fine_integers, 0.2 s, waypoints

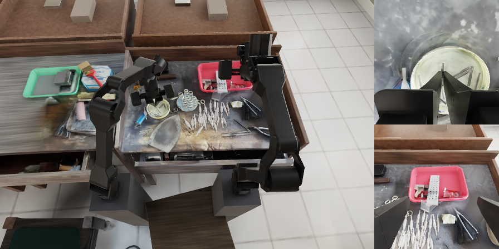R 357 -252 272, 75 -1 -66, -1 -100 0, 86. L 381 91 25, 1 1 -100, 25 -97 -1, 1. Camera -183 -35 836, 49 -2 -87, -4 -100 0
35667,-25175,27155,28561,-170,12940,8600,38140,9127,2471,-31085,-4010,-105,99

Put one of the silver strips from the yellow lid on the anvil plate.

35667,-25175,27154,28560,-155,12974,8600,38272,9068,3774,-31118,-4040,-255,0
